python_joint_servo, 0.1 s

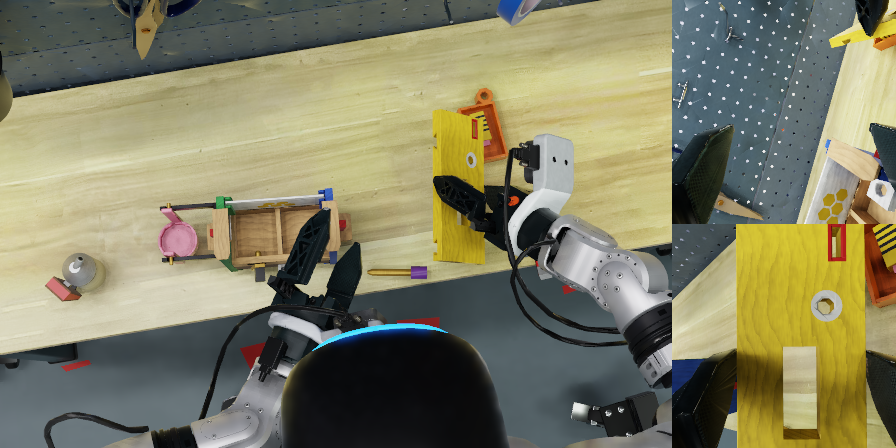R joints -20 -44 24 8 93 28 -1, 286 -125 78, 60 51 -62, -7 -74 -67, 70. L joints -23 44 -74 -28 31 40 32, 235 15 158, 88 -46 -12, -29 -32 -90, 81. Camera 103 32 1029, 17 -2 -99, -11 -99 0
right.servo_j([-0.345, -0.765, 0.424, 0.139, 1.627, 0.480, -0.020])
right.gripper.move(0.070)
left.servo_j([-0.395, 0.760, -1.283, -0.495, 0.541, 0.700, 0.554])
left.gripper.move(0.081)

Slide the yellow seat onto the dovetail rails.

right.servo_j([-0.324, -0.678, 0.400, 0.105, 1.672, 0.421, 0.062])
right.gripper.move(0.029)
left.servo_j([-0.345, 0.567, -1.349, -0.096, 0.627, 0.555, 0.872])
left.gripper.move(0.082)
